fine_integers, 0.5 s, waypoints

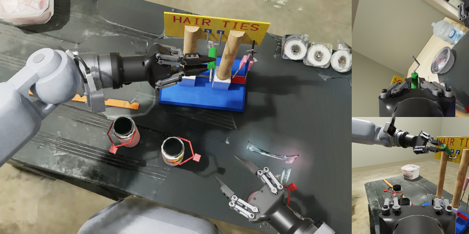R 279 -101 269, 49 82 -29, 85 -52 -1, 58. L 455 -14 355, 38 -92 -14, -52 -8 -85, 16. Camera 165 -23 1134, 21 6 -98, 26 -97 0
27861,-10055,26910,-18683,-10432,-13740,5814,45485,-1426,35539,10239,-20592,19967,1567

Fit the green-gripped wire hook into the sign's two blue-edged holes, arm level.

27859,-10075,26908,-18672,-10433,-13744,5840,45382,-1275,32878,7875,-22523,22222,0
